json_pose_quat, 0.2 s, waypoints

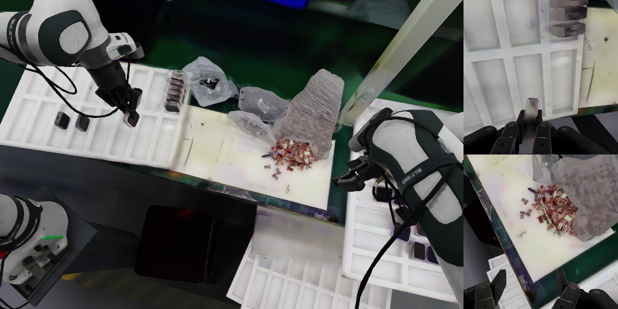R 563 -208 170, -14 32 -94, 97 -17 -20, 66. L 389 359 130, -18 -29 -94, 37 -90 21, 16. Camera 245 -95 853, 27 20 -94, 58 -81 0
{"right": {"position": [0.563, -0.208, 0.170], "rotation": [0.169, -0.763, -0.622, -0.047], "gripper": 0.066}, "left": {"position": [0.389, 0.359, 0.130], "rotation": [0.130, 0.969, 0.177, -0.115], "gripper": 0.016}}

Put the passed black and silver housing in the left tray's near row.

{"right": {"position": [0.591, -0.271, 0.156], "rotation": [0.134, -0.799, -0.586, 0.023]}, "left": {"position": [0.344, 0.434, 0.120], "rotation": [0.037, 0.967, 0.225, -0.118], "gripper": 0.000}}
